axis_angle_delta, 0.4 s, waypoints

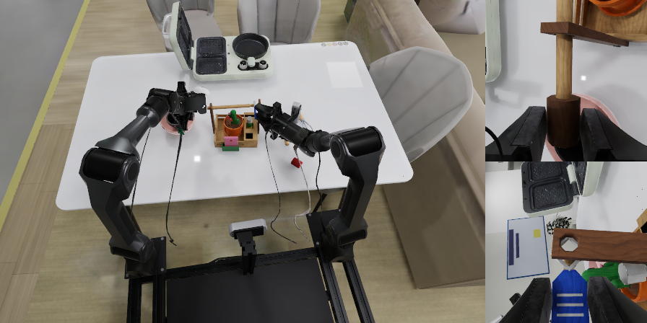R 425 -91 150, 73 67 -11, -14 -1 -99, 24. L 452 144 155, 55 -18 -82, -83 2 -56, 24. Camera -188 3 885, 50 -3 -87, -7 -100 -1

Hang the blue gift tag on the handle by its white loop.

right position: 0.0 0.0 0.0; gripper: 1.7
left position: 0.3 -0.7 0.0; rotation: -0.73 0.62 0.27 0.2; gripper: 1.2
